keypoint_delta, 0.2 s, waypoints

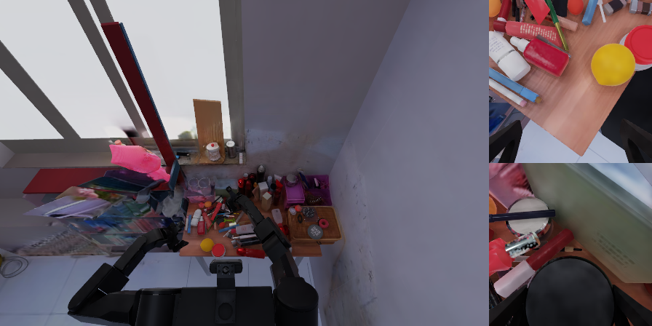R -109 1194 686, -44 77 47, 74 1 67, 68. L -348 1108 429, 47 82 33, 57 0 -82, 85. Camera 1241, -2 77 64, 100 2 0

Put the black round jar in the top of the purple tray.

R501495499507501507493500494 L500500500502500496498500504
